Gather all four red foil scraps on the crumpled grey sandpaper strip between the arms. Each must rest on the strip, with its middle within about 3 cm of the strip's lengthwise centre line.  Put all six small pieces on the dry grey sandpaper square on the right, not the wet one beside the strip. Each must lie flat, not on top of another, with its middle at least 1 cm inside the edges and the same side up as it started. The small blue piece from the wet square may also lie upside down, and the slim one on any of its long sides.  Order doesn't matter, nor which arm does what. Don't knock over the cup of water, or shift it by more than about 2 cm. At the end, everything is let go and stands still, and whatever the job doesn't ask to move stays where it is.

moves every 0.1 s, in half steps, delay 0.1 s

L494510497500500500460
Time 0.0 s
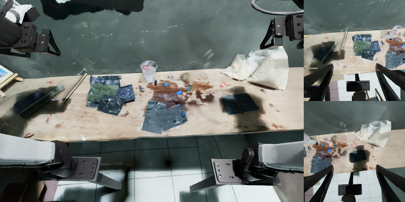C555 R590564343503587549600500496098 L413569348504590544600498496098

L487522496500500500460
L468552487496500500460
L451568480496500502468
L436592473490504503478
L429606472483508502493
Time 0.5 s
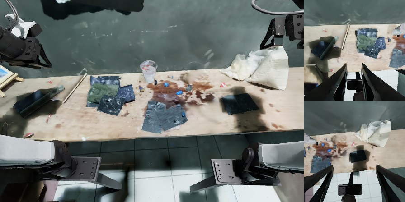C555 R590564343503587549600500496098 L406583344502594534600497501028

L423618473479510502500
L421626474474512502500
L419636475470512502500
L414640473469512505500
L414632473471510509500
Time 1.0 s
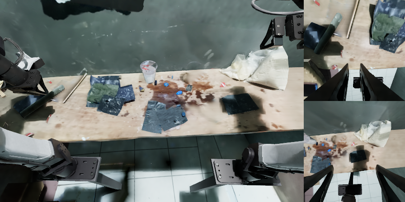C555 R590564343503587549600500496098 L391610336504599513600495502027

L418622473473510509500
L431600480480510508500
L443586482486508507500
L461562486492506506500
L476548488496506505500
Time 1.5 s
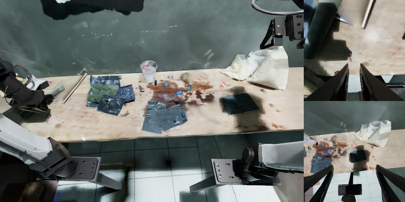C555 R590564343503587549600500496098 L379630333502600500600498501027

L485530492497506504500
L491520491
L494514489
L498510488495502498500
L501510484494502497500
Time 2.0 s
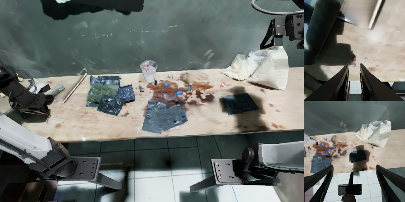C555 R590564343503587549600500496098 L377633334499600503600501499027

L502508483492502497500
L502508483492502497500
L503508485494502497500
L504506487494502497500
L505502488
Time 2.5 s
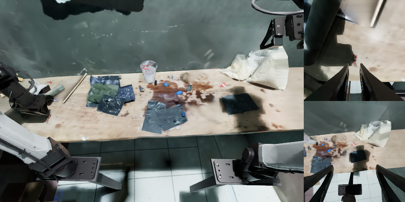C555 R590564343503587549600500496098 L376634333500600501600500498027

L505500493
L506498495
L506498495
L504498495
L504498498
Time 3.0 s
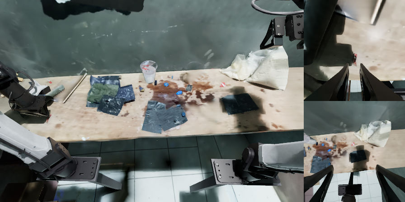C555 R590564343503587549600500496098 L377635332500600499600500498027

hold
hold
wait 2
L498508496
L499518489
L499528489
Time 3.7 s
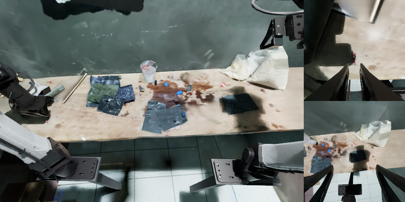C555 R590564343503587549600500496098 L378635331502600498600498498027

L495532494
L488522506507498505500
L486514512507498505500
L486508512507500505500
L486506512507500505500
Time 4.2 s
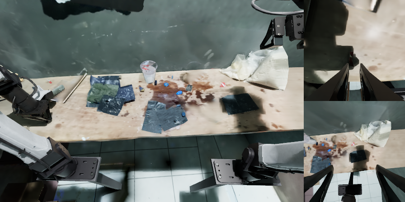C555 R590564343503587549600500496098 L379639329503600497600497498027

L488506511506500503500
L488506511506498503500
L490504507
L494502505
L496506502
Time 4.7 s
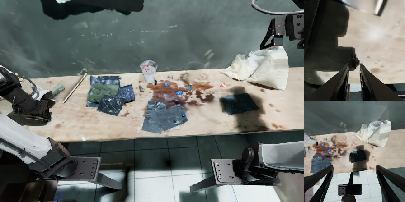C555 R590564343503587549600500496098 L377639330501600499600499498027

L498512501
L500516500
L500516500
L501510502
L501508502
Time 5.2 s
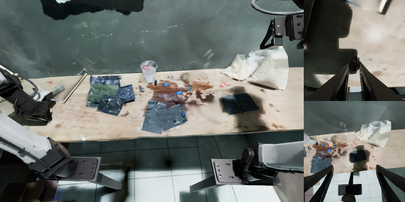C555 R590564343503587549600500496098 L377641329501600499600499498027

L501508502
L500506500
L502508499
L502508499
L502508499
L502506499
L502508499
L502506499
L502504499500500500478
L502500499500500500478
L505500497499500498491
L507500496
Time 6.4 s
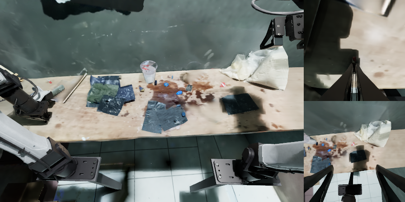C555 R590564343503587549600500496098 L376641330499600500600501498008

L507494496
L507486496
L507480496
L507476496
L507476496
L505476497
L504476500
L503476501
L503476501
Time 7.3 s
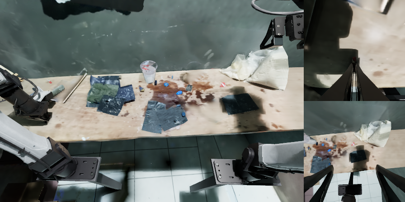C555 R590564343503587549600500496098 L377641329500600499600500498008

L502476504
L502478504
L502482504
L503490501
L503496501
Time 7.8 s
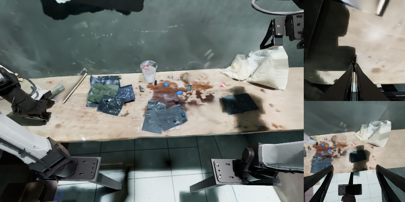C555 R590564343503587549600500496098 L377638329500600499600500498008

hold
L500500504
L500500504
L500502504
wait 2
L501490502500500500495
L501476502500500500505
L526456502500504500500
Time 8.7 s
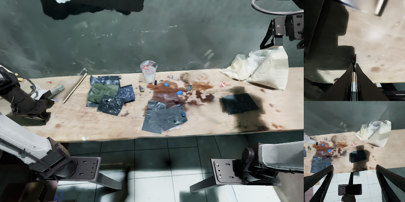C555 R590564343503587549600500496098 L377637330500600499600500498008

L553440502500508500500
L604446500499528498500
L639458497496542497500
L664484491493556495500
L674504479488564495500
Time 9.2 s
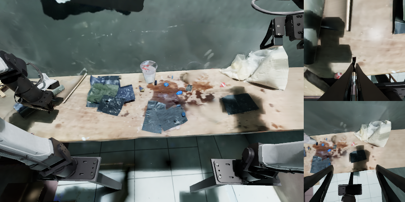C555 R590564343503587549600500496098 L395626334497600504596504474008

L670514476487566496500
L666514481489568497500
L662514485491566500500
L659514485493566499500
L656514488494566501500
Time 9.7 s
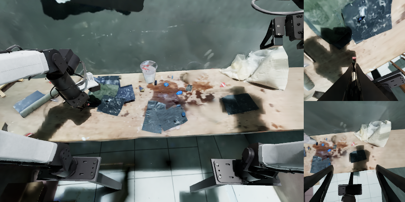C555 R590564343503587549600500496098 L432626333500600502568502427008

L655514498494564501500
L659510510495566503500
L659510511496566502500
L659512511496570502500
L655516507496574502500
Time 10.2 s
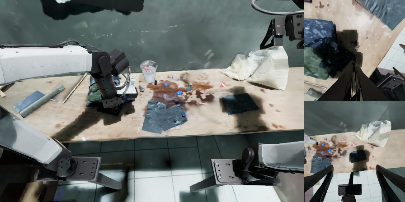C555 R590564343503587549600500496098 L466626335500600501525501403008

L642526505496566505500
L627536501496556505500
L596548497494538505500
L571556497495524507500
L540560495495514507500
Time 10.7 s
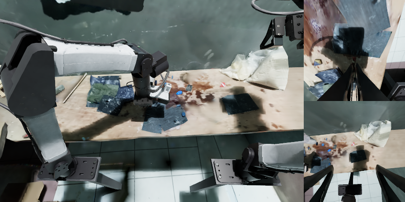C555 R590564343503587549600500496098 L492630336501600502491502400008

L524558499496508505500
L512554501497504504500
L512550505
L508546503
L506544499
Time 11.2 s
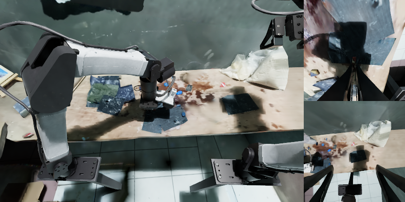C555 R590564343503587549600500496098 L495635336499600500490500401008

L504540498
L500538496
L497538495497504504500
L497538495496504505500
L497538495496504505500
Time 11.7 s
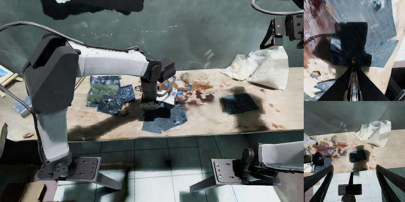C555 R590564343503587549600500496098 L495635337500600501490501401008

L497532495
L498520496
L501506497
hold
hold
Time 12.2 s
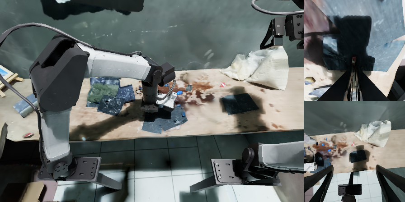C555 R590564343503587549600500496098 L495640336499600500488500401008

hold
hold
L499498498500498500530
L499498498500498500530
L499498498500498500518
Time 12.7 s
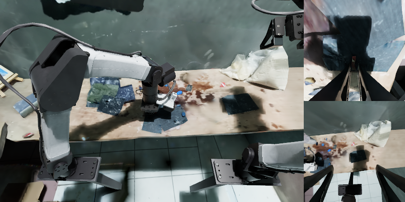C555 R590564343503587549600500496098 L495640336498600500488499401037

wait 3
L500484500
L500472500
L478446509502496499500
L455420517503492501500
L409408534511472503500
L369404551517454507500
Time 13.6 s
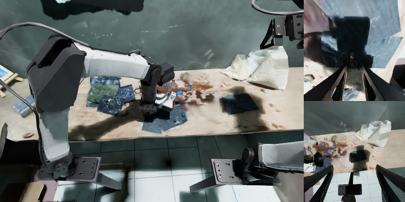C555 R590564343503587549600500496098 L491635337498600500491499400037

L332426559526434511500
L316450558529420516500
L314466559534412518500
L323468568541408514500
L328464577550408510500
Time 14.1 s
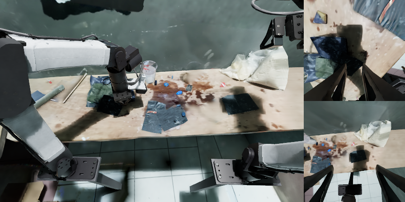C555 R590564343503587549600500496098 L459627345490599509537512408037

L329460583556408504500
L330458585562408502500
L329458587564410501500
L329458587566412497500
L329454592568414496500
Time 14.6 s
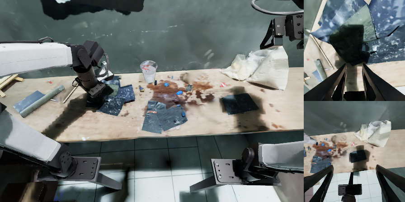C555 R590564343503587549600500496098 L426625356479595525580531449037

L328452590572416492500
L329446592574418491500
L327444593578420489500
L328442594580422485500
L331450595582426480500
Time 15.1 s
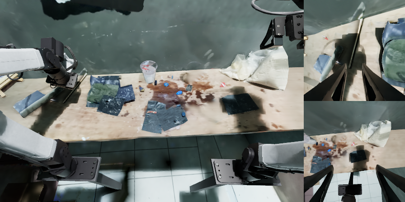C555 R590564343503587549600500496098 L392621367466584542594533510037

L331462595582430475500
L341470597577442478500
L348468602572452483500
L376472599561468491500
L399480591551478498500
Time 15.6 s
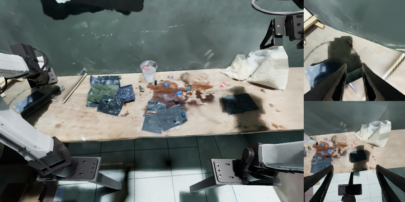C555 R590564343503587549600500496098 L364627377460576551585509552037

L432484572538488503500
L450484560531492507500
L460472548527494508500
L462462540523494510500
L464456535522496511500
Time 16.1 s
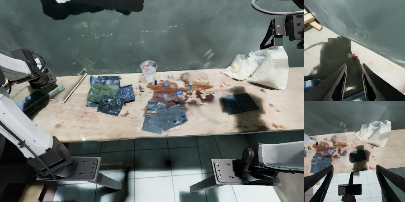C555 R590564343503587549600500496098 L360633383460573555583503556037

L465456532521496509500
L466458529518496509500
L466460527518494509500
L466462527516494510500
L471466522515494508500
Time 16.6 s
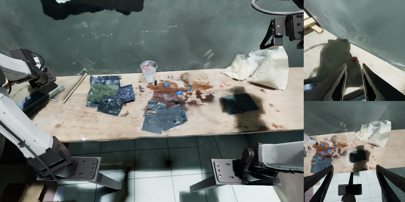C555 R590564343503587549600500496098 L358631385459570558583502556037

L481476515510496506500
L489488506506498503500
L495496503
L497500499
hold
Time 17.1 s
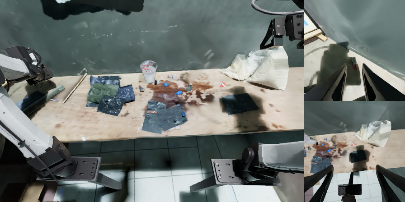C555 R590564343503587549600500496098 L356628388457566561582501557037

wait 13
L499510503
L497518506497500499500
L494538510496502497500
L492550515495504496500
L492538515
L495522516502506499500
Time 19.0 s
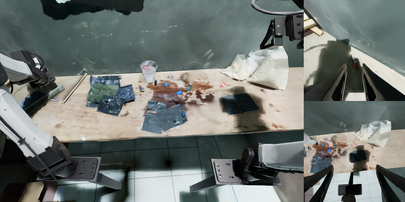C555 R590564343503587549600500496098 L355637387458571557582502558037

L498500517505506502500
L499488519506506503500
L499488516506506503500
L501488515504506503500
L501490515504506503500
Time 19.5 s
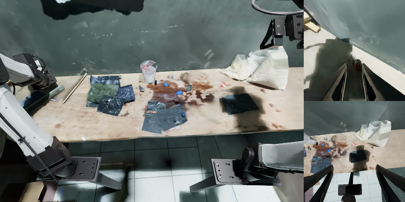C555 R590564343503587549600500496098 L354638387459570558582501558037

L502490512504506503500
L501494511504506503500
L502498508
L503506505
L501514502
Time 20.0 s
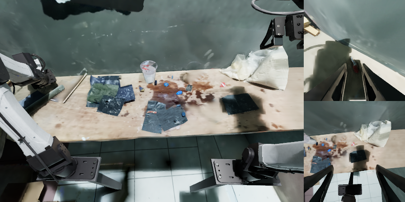C555 R590564343503587549600500496098 L354637389459569560583501555037

L501518502
L502522499
L501518497
L503512496
L504510495
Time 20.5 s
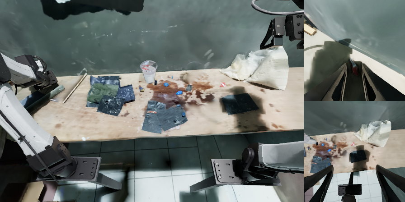C555 R590564343503587549600500496098 L354640390459568561583501555037

L503508494
L505510493
L505512493
L504512491
L504512491
L504510491
L505510493
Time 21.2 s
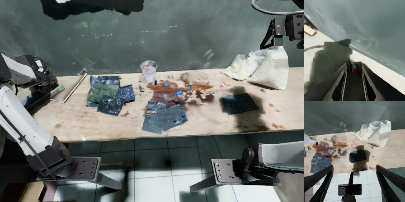C555 R590564343503587549600500496098 L354640390459568561583501555037

L503508494
L503504496
L503504496
L503504496
L503504496
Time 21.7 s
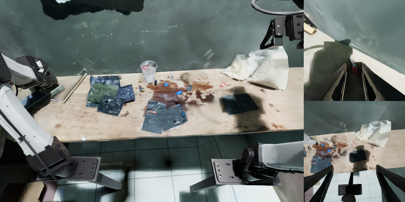C555 R590564343503587549600500496098 L354640389459568561583501555037

L503504496
L503504496
L503504496
L503504496
L503502496
L503504496
L503504496
L501502497
L501504497
L501504497
L501504497
L501502497
L501502497497498499469
L501504497497498499469
L504502498499500498485
hold
